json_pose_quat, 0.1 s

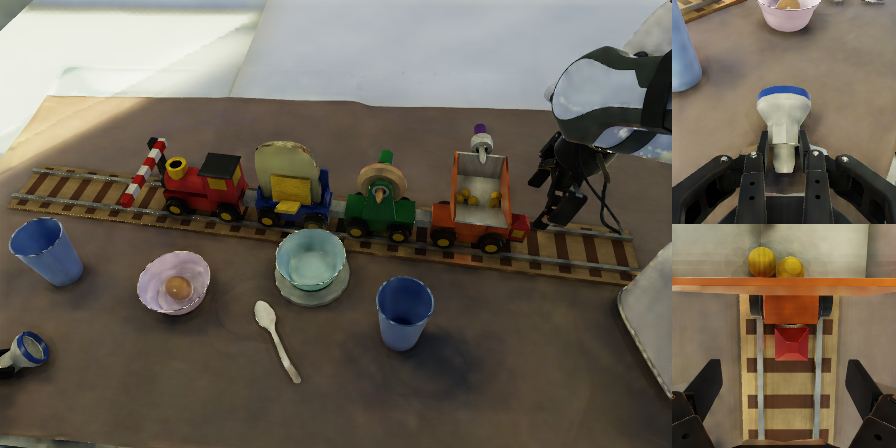R 547 -259 118, 3 21 -98, 100 -7 1, 87. L 249 553 24, 46 -66 -60, -81 -58 3, 32. Camera 9 2 705, 63 8 -77, 9 -100 -3
{"right": {"position": [0.547, -0.259, 0.118], "rotation": [0.069, -0.728, -0.677, -0.082], "gripper": 0.087}, "left": {"position": [0.249, 0.553, 0.024], "rotation": [0.215, 0.798, -0.402, 0.394], "gripper": 0.032}}

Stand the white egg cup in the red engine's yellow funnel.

{"right": {"position": [0.553, -0.261, 0.113], "rotation": [0.069, -0.732, -0.673, -0.073]}, "left": {"position": [0.260, 0.548, 0.023], "rotation": [0.217, 0.783, -0.413, 0.412], "gripper": 0.000}}
